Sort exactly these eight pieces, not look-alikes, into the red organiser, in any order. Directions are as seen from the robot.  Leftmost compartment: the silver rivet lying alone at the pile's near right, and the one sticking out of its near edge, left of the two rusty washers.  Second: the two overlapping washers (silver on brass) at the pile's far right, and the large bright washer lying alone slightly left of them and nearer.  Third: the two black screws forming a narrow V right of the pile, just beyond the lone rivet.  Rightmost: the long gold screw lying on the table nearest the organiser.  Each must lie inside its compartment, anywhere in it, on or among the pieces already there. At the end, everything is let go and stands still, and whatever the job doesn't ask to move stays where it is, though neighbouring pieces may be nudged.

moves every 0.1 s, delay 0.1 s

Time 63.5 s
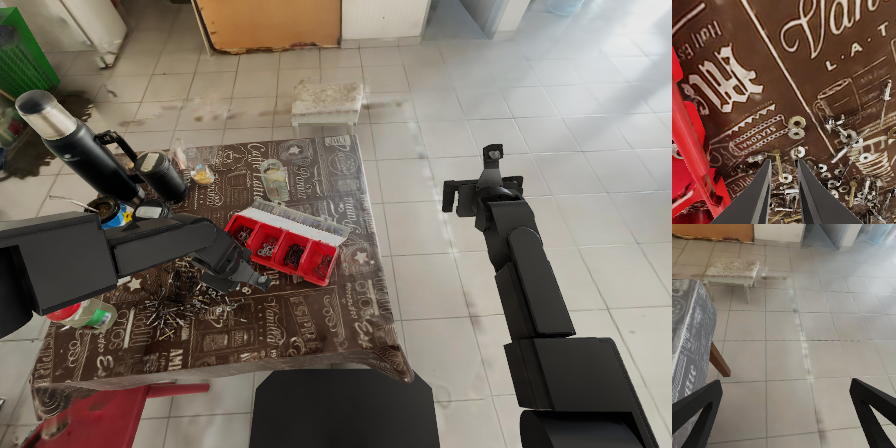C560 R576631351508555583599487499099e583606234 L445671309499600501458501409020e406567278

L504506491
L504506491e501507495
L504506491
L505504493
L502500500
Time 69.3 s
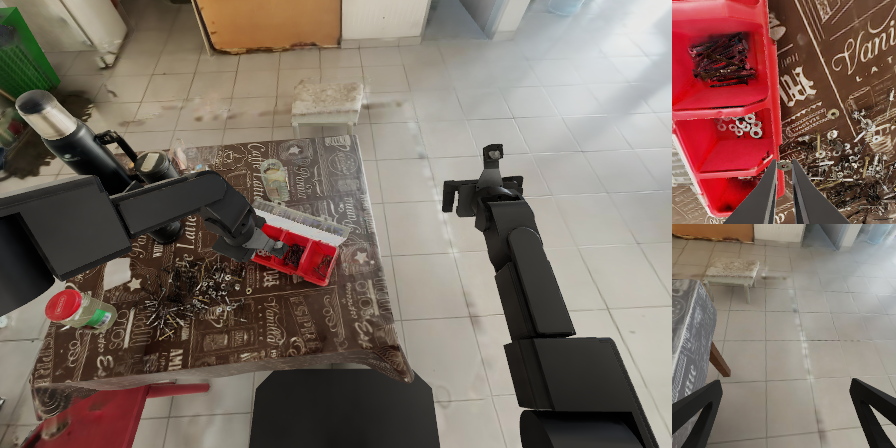C560 R576631351508555583599487499099e583606234 L457657322501600499461500408012e410564285

L503527528501496502500
L495525513500496503500
L496519508500497502500
L499512505
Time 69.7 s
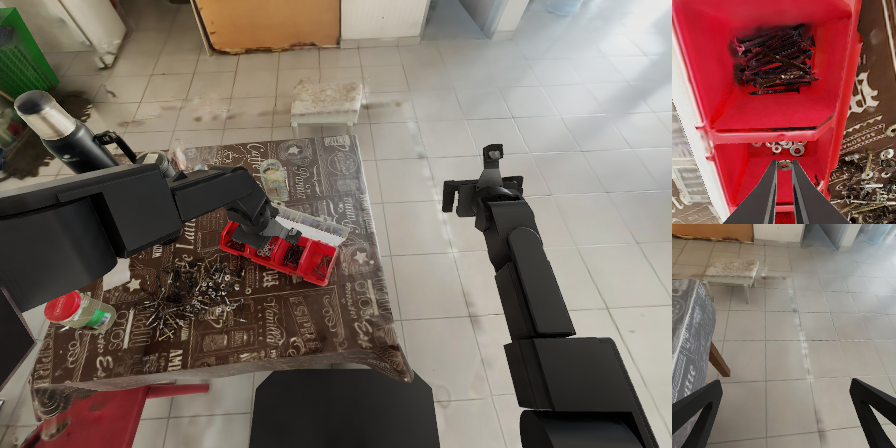C560 R576631351508555583599487499099e583606234 L459666332500600500464500407012e423566292

L500509502
L501504501
L503501502
L503499502
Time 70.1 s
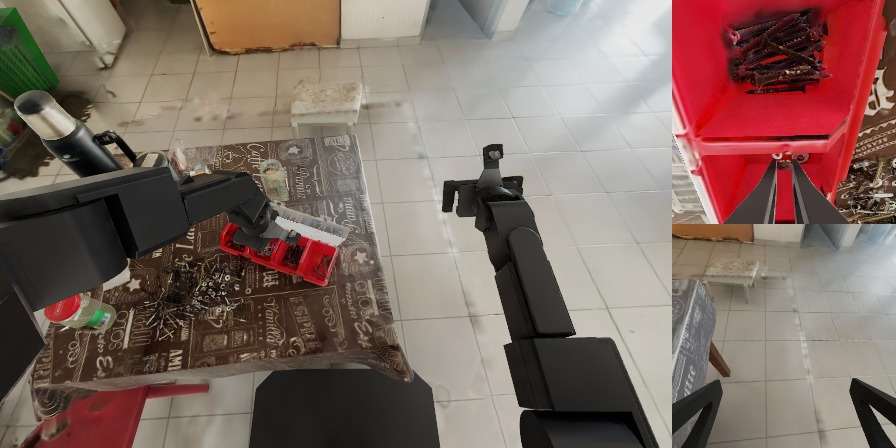C560 R576631351508555583599487499099e583606234 L458669332499600500465500406012e426567293

L504499502
L504499502
L504499502
L504499502
L502499502
hold
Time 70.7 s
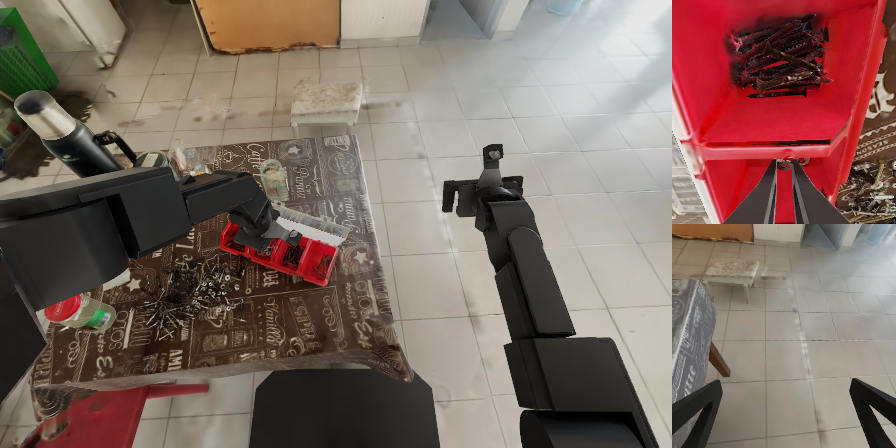C560 R576631351508555583599487499099e583606234 L459669332499600500465500407012e426567293

hold
hold
L500500501500500500506
L500500501500500500506
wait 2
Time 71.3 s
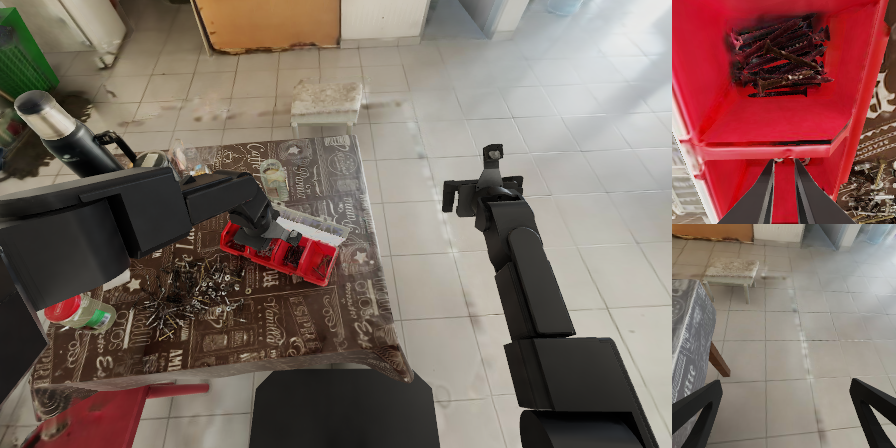C560 R576631351508555583599487499099e583606234 L459669332499600500465500406016e427567293

hold
hold
L500494500
L500488500
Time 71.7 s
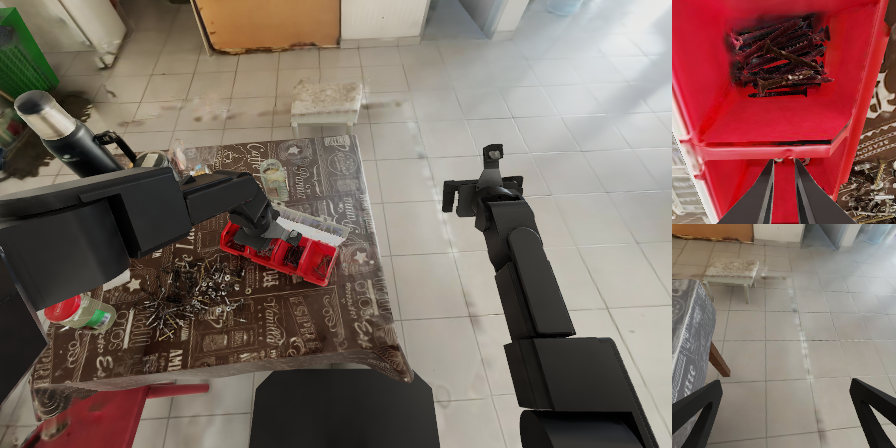C560 R576631351508555583599487499099e583606234 L459669332498600500465499406016e426567293

L500475497500500498507
L495465497501500499507
L479463482
L473467465
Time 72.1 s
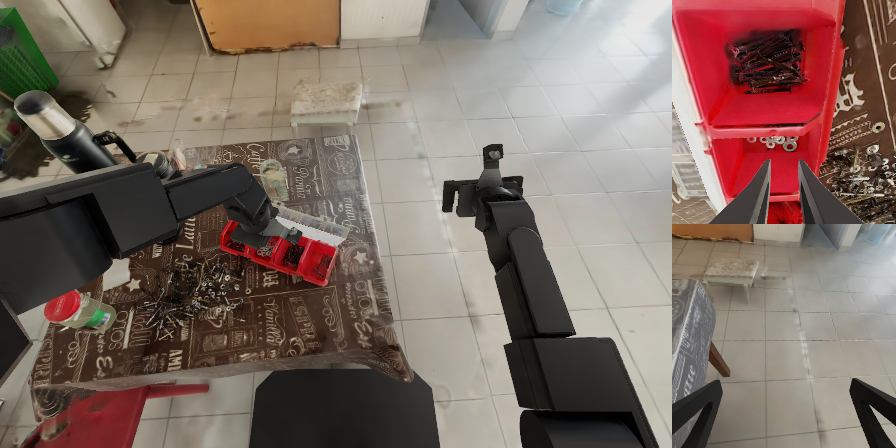C560 R576631351508555583599487499099e583606234 L459661329498600499465498406021e419565289

L472493449
L477521438
L490535450498501499500
L500534467
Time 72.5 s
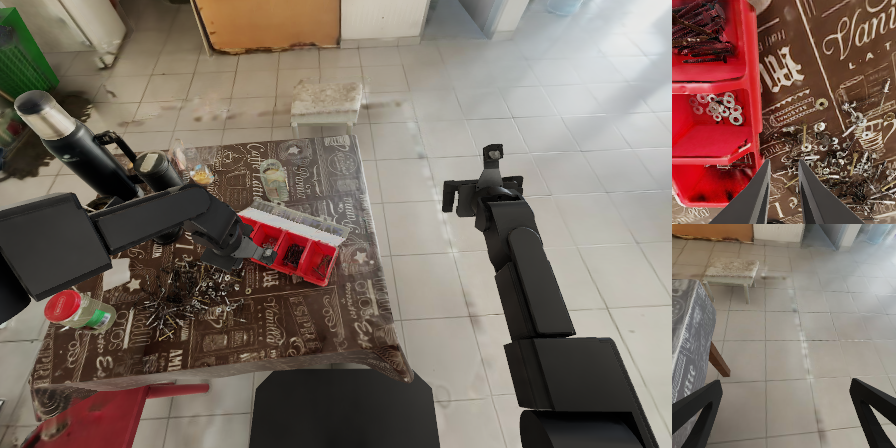C560 R576631351508555583599487499099e583606234 L449660313499600501466501406022e404565278

L500526485
L501521491
L502516491
L500514489
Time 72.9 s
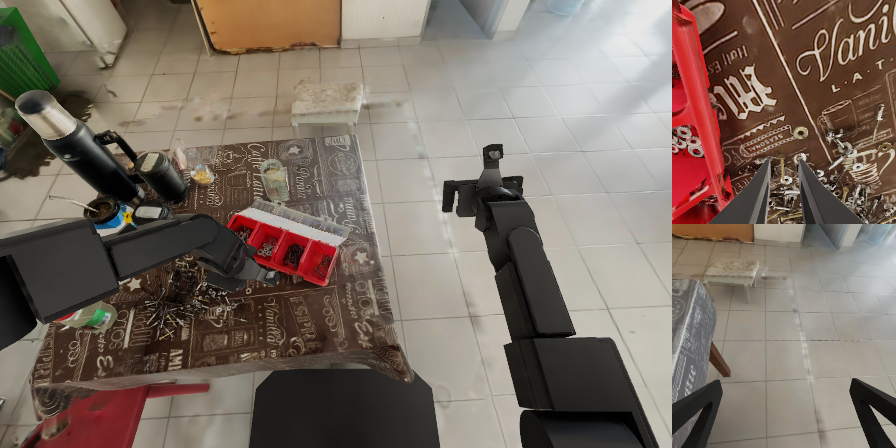C560 R576631351508555583599487499099e583606234 L450669308500600502466502406022e405569275

L498510492
L499508495
L500505495
L499504495
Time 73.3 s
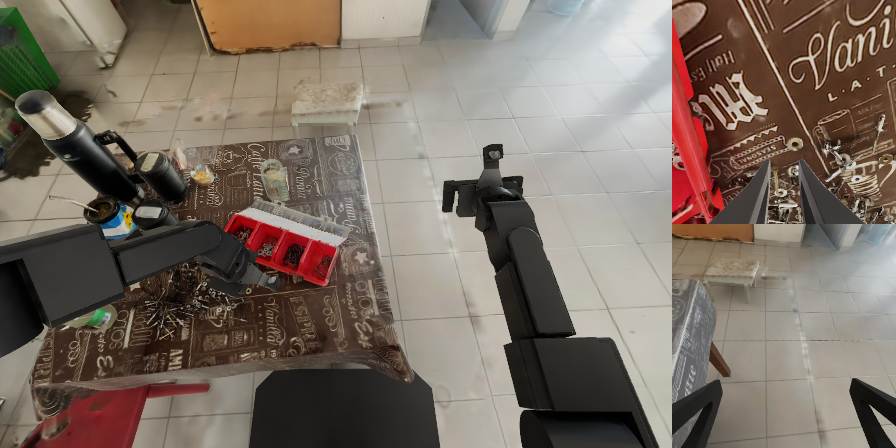C560 R576631351508555583599487499099e583606234 L450671307500600501466501406022e406571275

L499504495
L499503495
L499503495
L499503496
L499501498
hold
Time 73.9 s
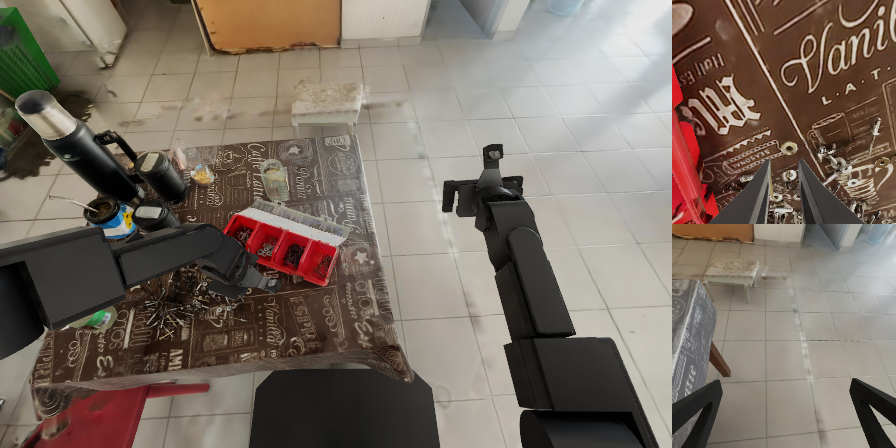C560 R576631351508555583599487499099e583606234 L450672306500600500466500406022e406571274

hold
L501503499
L501505498
L502507497
L502507497
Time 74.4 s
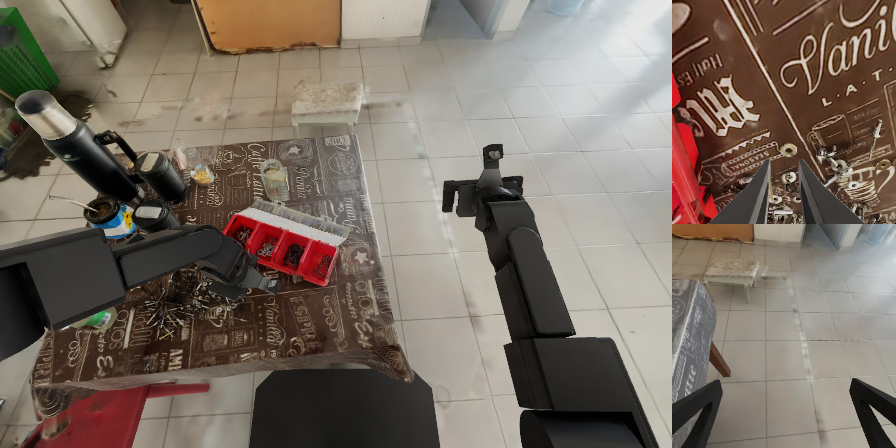C560 R576631351508555583599487499099e583606234 L450673305500600501466501406022e406572274

L502506498
L501505499
L500503499
L501502499
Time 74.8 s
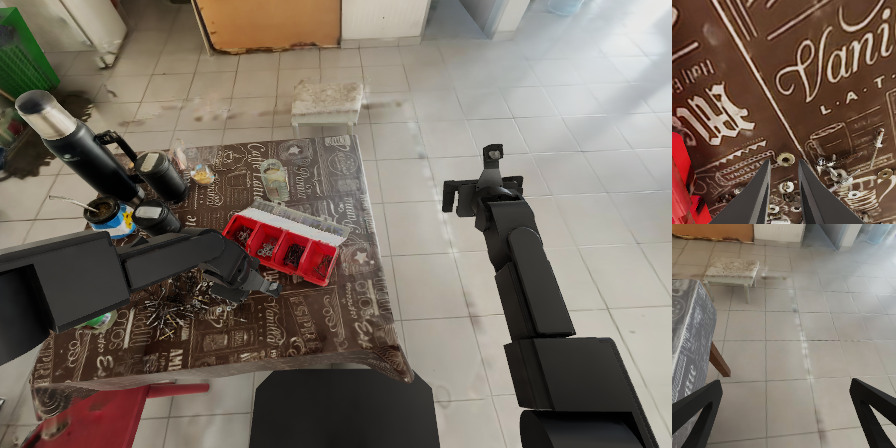C560 R576631351508555583599487499099e583606234 L450675305500600501466500406022e407573274

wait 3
L501502500
L501503499
L501504499
L500505499
L499503500
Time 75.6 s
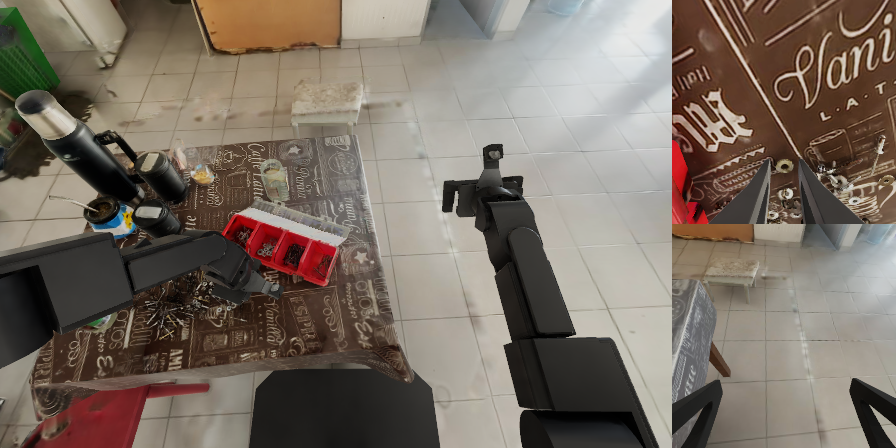C560 R576631351508555583599487499099e583606234 L451676304500600501466500406022e408573274

hold
L499502500499500500487
L499502500499500500487
L500501501500500501491
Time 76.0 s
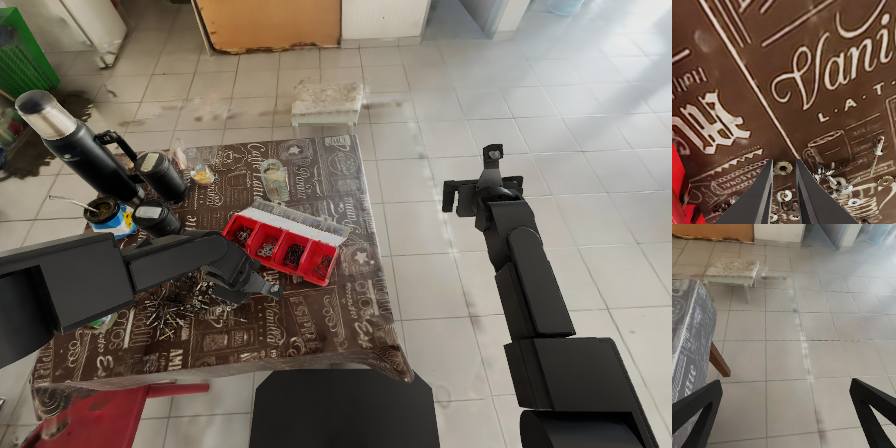C560 R576631351508555583599487499099e583606234 L451676304500600500465500406015e408573274

L499500501
hold
hold
L499500501500499500506
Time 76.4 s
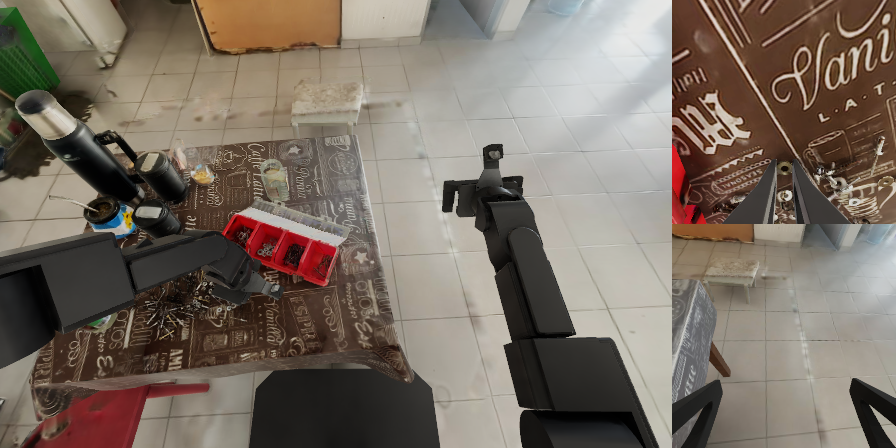C560 R576631351508555583599487499099e583606234 L451676304499600500465500406012e408573274

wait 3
L499497501500500500490
L499495501
L500489501
L500484501
L501473502
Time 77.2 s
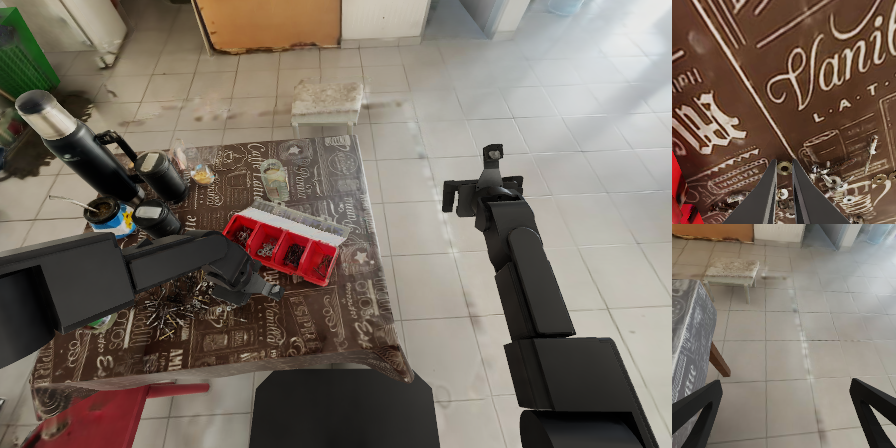C560 R576631351508555583599487499099e583606234 L451675303498600498465498406012e408573274

L498463505
L502452518503500498490
L508446529503501498490
L515458547504501498490
